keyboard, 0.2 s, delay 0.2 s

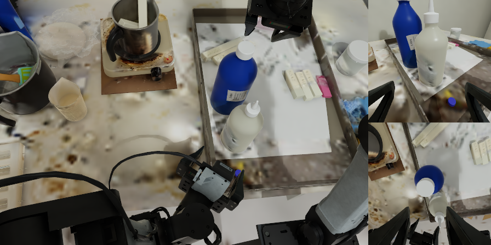R 173 402 394, -7 98 19, 98 10 -16, 51. L 116 594 192, 51 17 84, 85 2 -52, 97. Camera 702, 6 90 44, 100 -6 0

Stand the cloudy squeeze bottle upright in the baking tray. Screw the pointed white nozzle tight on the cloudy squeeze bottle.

L> f1
